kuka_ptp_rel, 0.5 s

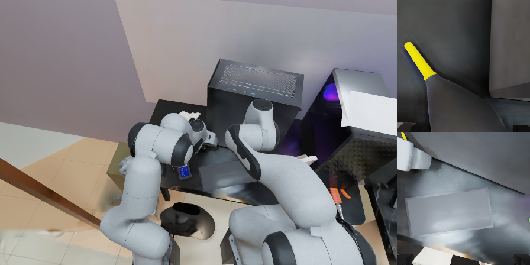R joints -1 -39 -1 -158 1 120 45, 330 -234 309, 1 2 -100, -2 -100 -2, 78. L joints -28 36 2 -124 11 175 27, 533 -44 32, 25 -9 -96, -32 -95 0, 75. Camera -157 12 1159, 56 -4 -83, -7 -100 -1

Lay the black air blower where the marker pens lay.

L: PTP_REL {A1 -0.12, A2 1.06, A3 0.11, A4 0.75, A5 -0.03, A6 0.34, A7 -0.06}
L: GRIP(75.1)
